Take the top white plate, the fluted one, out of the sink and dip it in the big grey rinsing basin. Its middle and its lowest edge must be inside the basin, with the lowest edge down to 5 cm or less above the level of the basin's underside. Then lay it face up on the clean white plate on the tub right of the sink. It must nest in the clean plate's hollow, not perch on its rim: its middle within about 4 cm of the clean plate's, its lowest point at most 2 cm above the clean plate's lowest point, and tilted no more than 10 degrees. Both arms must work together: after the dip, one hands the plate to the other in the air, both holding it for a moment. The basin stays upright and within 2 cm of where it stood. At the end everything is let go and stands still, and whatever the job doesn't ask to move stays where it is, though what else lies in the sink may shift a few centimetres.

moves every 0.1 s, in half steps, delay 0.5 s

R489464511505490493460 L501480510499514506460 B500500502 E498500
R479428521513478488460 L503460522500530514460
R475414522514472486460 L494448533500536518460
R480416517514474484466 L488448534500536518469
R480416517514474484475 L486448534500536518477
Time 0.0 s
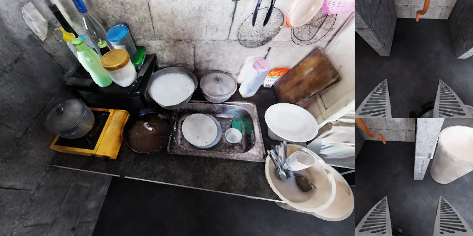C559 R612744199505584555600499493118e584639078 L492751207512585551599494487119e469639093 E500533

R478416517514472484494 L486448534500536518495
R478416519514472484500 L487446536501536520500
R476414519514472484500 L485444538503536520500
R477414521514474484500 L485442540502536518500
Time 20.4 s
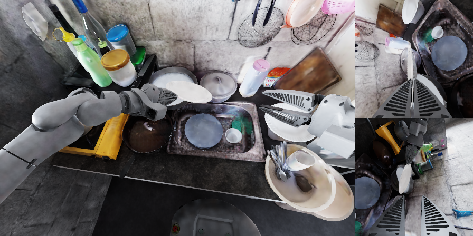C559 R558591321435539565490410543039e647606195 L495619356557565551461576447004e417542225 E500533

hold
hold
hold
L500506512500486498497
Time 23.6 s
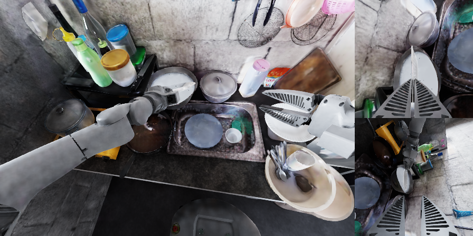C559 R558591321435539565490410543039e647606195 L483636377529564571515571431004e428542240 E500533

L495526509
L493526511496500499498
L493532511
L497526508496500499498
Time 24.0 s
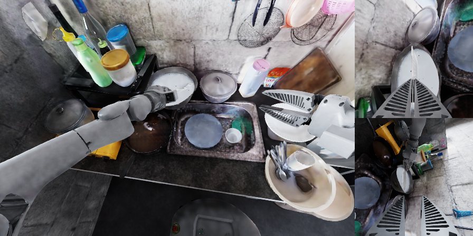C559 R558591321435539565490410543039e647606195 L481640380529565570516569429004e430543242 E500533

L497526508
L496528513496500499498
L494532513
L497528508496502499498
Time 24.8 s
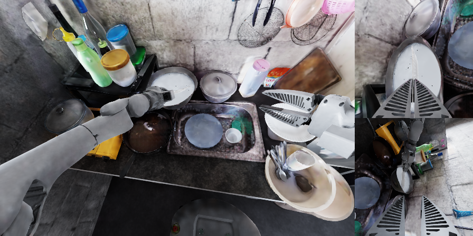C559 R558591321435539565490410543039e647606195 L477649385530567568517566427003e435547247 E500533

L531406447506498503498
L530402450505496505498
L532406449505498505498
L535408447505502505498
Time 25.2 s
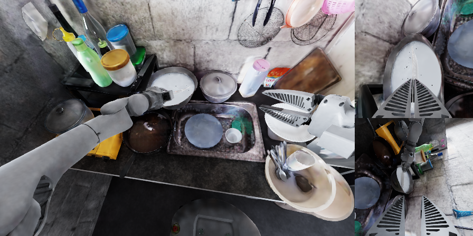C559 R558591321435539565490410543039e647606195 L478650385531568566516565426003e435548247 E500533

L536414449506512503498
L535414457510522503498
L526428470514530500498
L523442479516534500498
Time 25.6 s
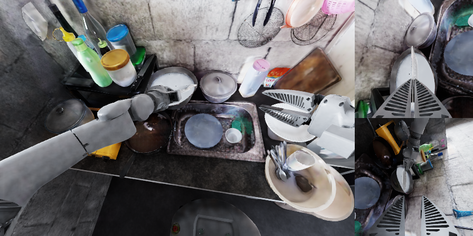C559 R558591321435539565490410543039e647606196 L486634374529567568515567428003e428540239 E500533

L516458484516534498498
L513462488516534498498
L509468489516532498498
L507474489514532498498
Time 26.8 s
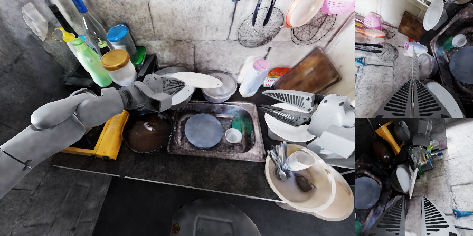C559 R558591321435539565490410543039e647606196 L504602359568548555478585452004e419538226 E500533

L502510498
L500506500
L498506500
L498506500
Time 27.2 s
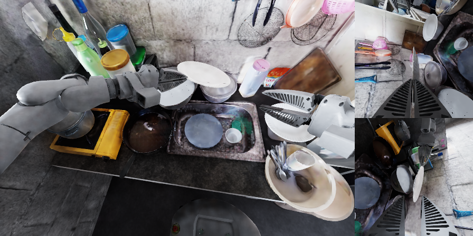C559 R558591321435539565490410543039e647606196 L507594357580542543470590468003e425537236 E500533

L498506502
L498504502
hold
hold
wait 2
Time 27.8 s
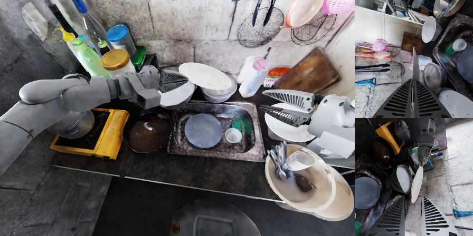C559 R558591321435539565490410543039e647606196 L508595356580542542469590469003e426538237 E500533

R498504514501502504500e493506507
R487516554498504512500e472520530
R462538598493504521500e444532562
R427548620493504523500e420532583
R396556612494500519500e411522588
R388550585495496511500e419510577
R416528553497496504500e443500554
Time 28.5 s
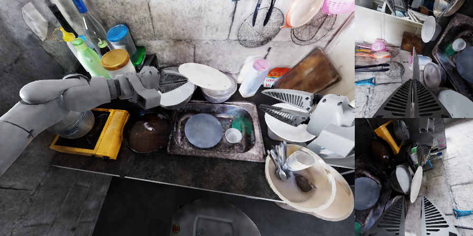C559 R558592323434538565493411544039e645607197 L508596357580543542469590469003e427538237 E500533

R461502523e473498526
R489494508
hold
hold
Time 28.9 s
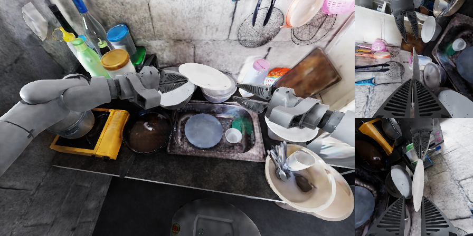C559 R543606344431534564505414550039e632613210 L508596357580543542469590469003e427538237 E500533

hold
R502500502502500500461
R500500502502500500461
R500502500500500500480
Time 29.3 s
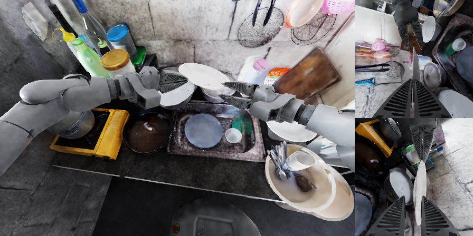C559 R535608348429533563505414551039e626613216 L508596357580543542469590469003e427538237 E500533

hold
hold
hold
hold
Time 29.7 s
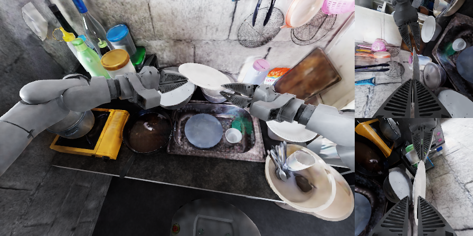C559 R535607349429533563505414551013e626613216 L508596357580543542469590469003e427538237 E500533

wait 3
L500500500500500500540
L500500500500500500540
L500500500500500500540
L500500500500500500525
L500500500500500500516
L500500500500500500507
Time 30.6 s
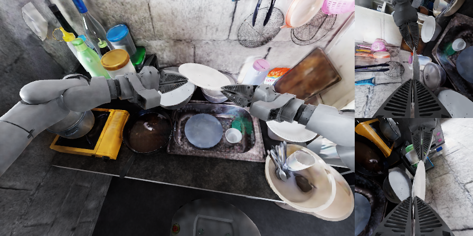C559 R535608349429533563505414551005e626613216 L508596357580543542469590469009e427538237 E500533

hold
hold
hold
hold
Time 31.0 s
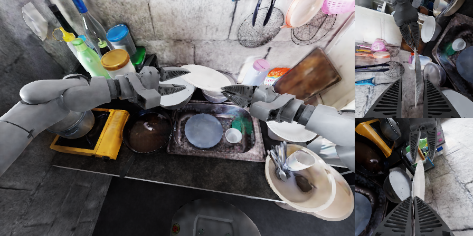C559 R535608349429533563505414551004e626613216 L508596357580543542469590469058e427538237 E500533

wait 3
R515502504502502500496e503504494
R554512509504506499496e509512479
R611528514508510499496e521520457
R663556509509514495496e530528434
R700582490509516489496e538530416
R719602463508516483496e542526402
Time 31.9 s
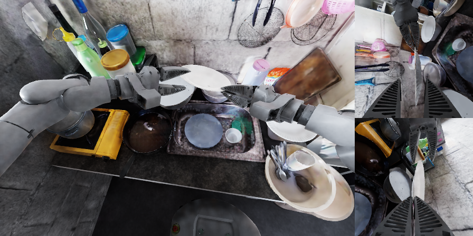C559 R535608349430533563505414551004e627613215 L508596357580543542469590469061e427538237 E500533

R723616435505514477496e545518393
R714620406503510473496e544506391
R691614386498504472496e543496396
R660602378494500472496e539486408
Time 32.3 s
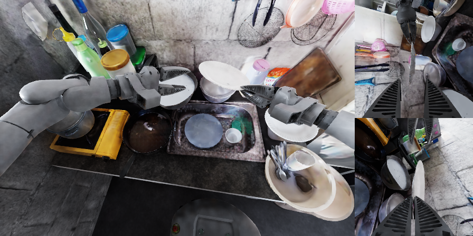C559 R560612352436529571508411544004e631616207 L508596357580543542469590469061e426538237 E500533

R626582387493498475496e532482423
R589562406493496481496e523484443
R549538439494496489496e513488464
R516518472497498494496e506494483
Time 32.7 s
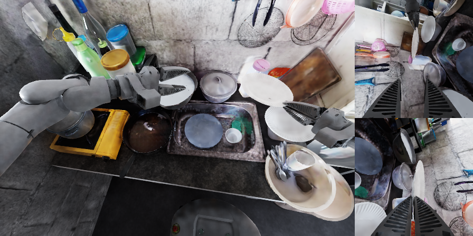C559 R605630340448534578497408538004e639619188 L507596357580543542469590469061e426538237 E500533

R505504491
hold
hold
hold
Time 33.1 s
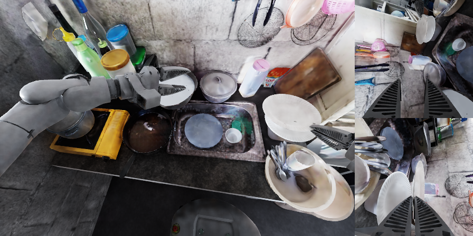C559 R629644321453544577483410541004e645616175 L508596357580543542469590469061e427538237 E500533

R502508502
R504518503
R503520506
R499518506
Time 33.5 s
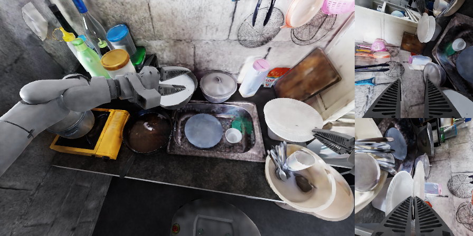C559 R630646318454545576482411542004e645615173 L508596357580543542469590469061e427538237 E500533

R499516504
R499516504
R499514504
R497514504
R496514503
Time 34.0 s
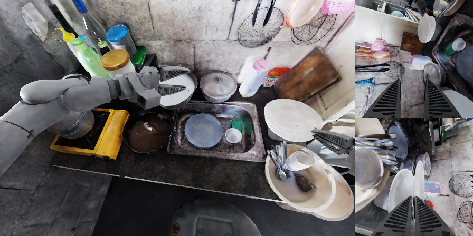C559 R632649319454545577481411541004e645616174 L508596357580543542469590469061e427538237 E500533

R496512503
R496510503
R496510503
R496510503500498502496
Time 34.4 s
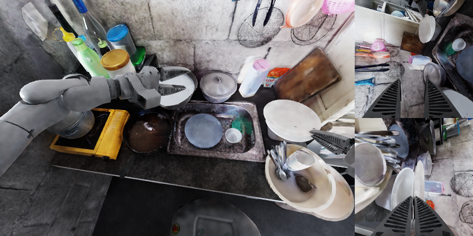C559 R633651320454545577481411541004e644616175 L508596357580543542469590469061e427538237 E500533

R496508503
R496506503
R496506503
R496508501
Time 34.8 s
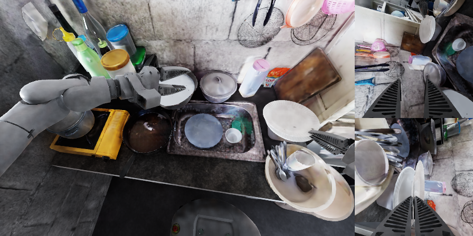C559 R633653320454545577481411541004e644617176 L508596357580543542469590469061e427538237 E500533

R496508501
R494508501
R494508501
R494508501
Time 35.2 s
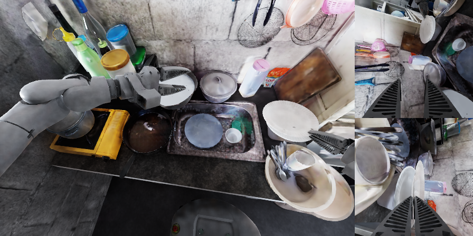C559 R633655321454545577482411541004e643617178 L508596357580543542469590469061e427538237 E500533

R496508501
R496506503
R496506503
R494506501
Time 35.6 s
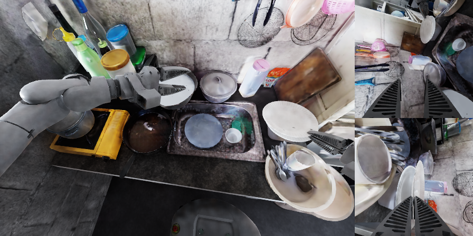C559 R633656321454545577482411541004e643617178 L508596357580543542469590469061e427538237 E500533

R494506501
R494506501
R494504501
R494502499
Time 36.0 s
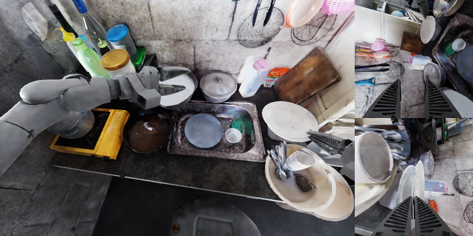C559 R634657321454545577482411541004e643617179 L508596357580543542469590469061e427538237 E500533

R494502499
R494502499
R494502499
hold
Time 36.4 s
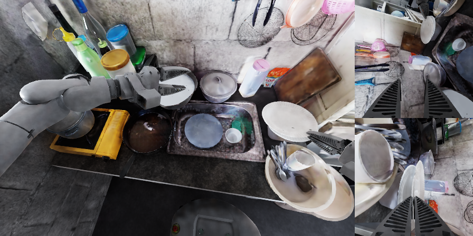C559 R634657321454545577482411541004e643617179 L508596357580543542469590469061e427538237 E500533

R498500500500500502515
R498500500500500502515
R500500502500500500513
hold
hold
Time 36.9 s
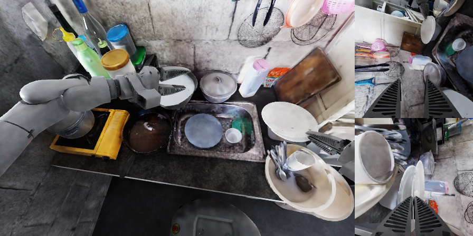C559 R633658321454545576482411541004e643617179 L508596357580543542469590469061e427538237 E500533

hold
hold
hold
hold
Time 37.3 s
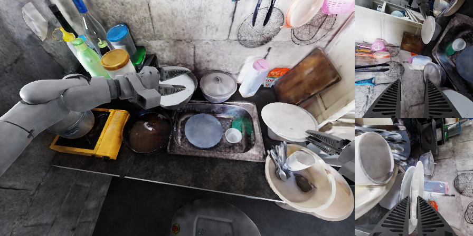C559 R633658321453544576482411541017e643617179 L508596357580543542469590469061e427538237 E500533

R505496493
R506492487
R510486483
R512484480
R513484478
R513482476
R518472465
R522462455
R529446442
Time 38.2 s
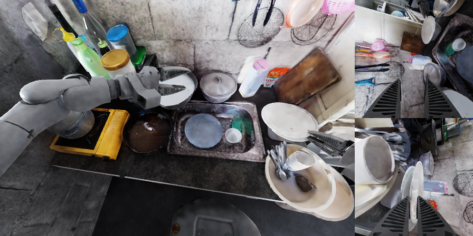C559 R634656319453545576482411541017e644617177 L508596357580543542469590469061e427538237 E500533

R532430433
R516462456
R499502478
R497504494
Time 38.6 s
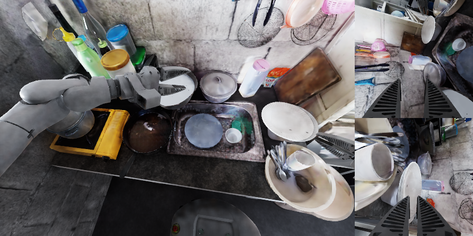C559 R638650314453544577482410540017e646614172 L508596357580543542469590469061e427538237 E500533

hold
hold
hold
hold
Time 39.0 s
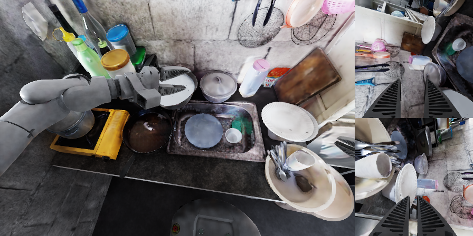C559 R642640305453544577482410541017e650609165 L508596357580543542469590469061e427538237 E500533

hold
hold
hold
hold
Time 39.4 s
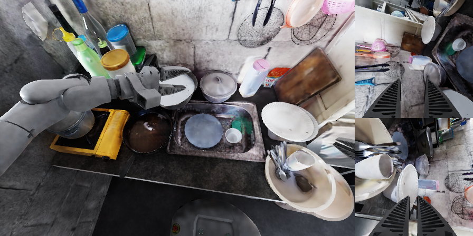C559 R642641305453545576482411541017e650609164 L508596357580543542469590469061e427538237 E500533

hold
hold
hold
hold
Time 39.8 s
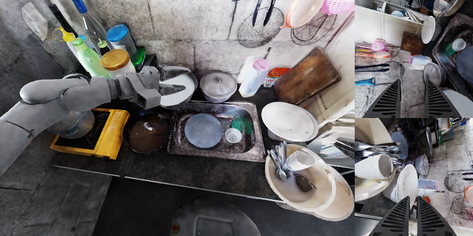C559 R642640305453545576482411541017e650609164 L508596357580543542469590469061e427538237 E500533

hold
hold
hold
hold
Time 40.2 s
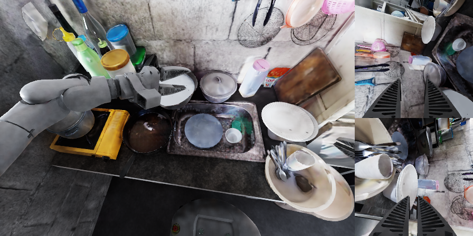C559 R642640305453545576482411541017e650609164 L508596357580543542469590469061e427538237 E500533

hold
hold
hold
hold
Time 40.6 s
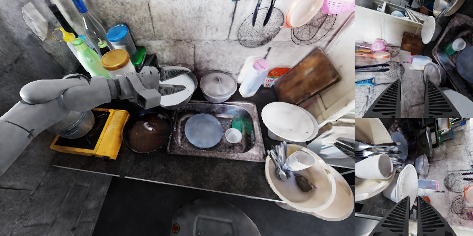C559 R642640305453545576482411541017e650609164 L508596357580543542469590469061e427538237 E500533

done
